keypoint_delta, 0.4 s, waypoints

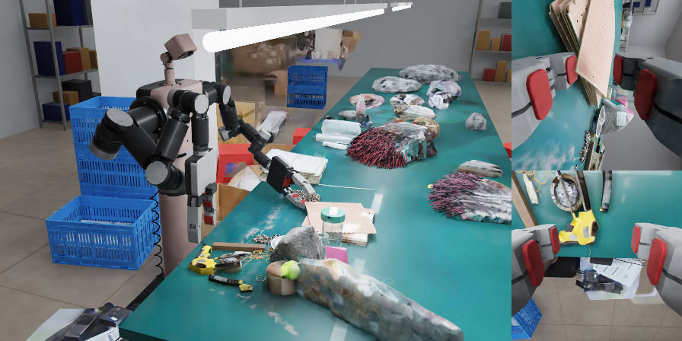R -171 694 1335, -2 100 1, -33 1 -94, 106. L 229 801 1828, 58 29 -76, 17 -96 -23, 54. Camera 859, 0 34 94, 100 0 0

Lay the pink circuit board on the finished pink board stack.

R502500502 L486501519501496498499505500
